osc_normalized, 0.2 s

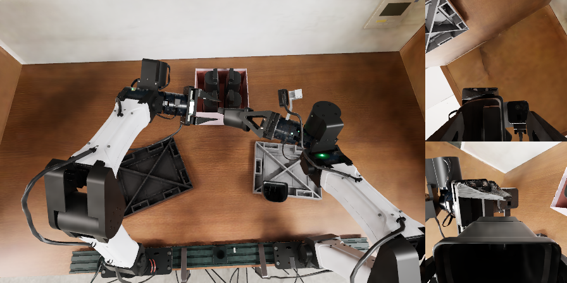R 348 -76 249, 45 88 -17, 37 -36 -86, 76. L 389 7 225, 2 -93 -36, 86 -16 48, 49. Camera 66 22 794, 37 -1 -93, -4 -100 -1

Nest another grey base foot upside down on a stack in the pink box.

[0.000, 0.000, 0.000, 0.000, 0.000, 0.000, -0.44, -0.001, 0.000, -0.002, 0.000, 0.000, 0.000, -0.05]
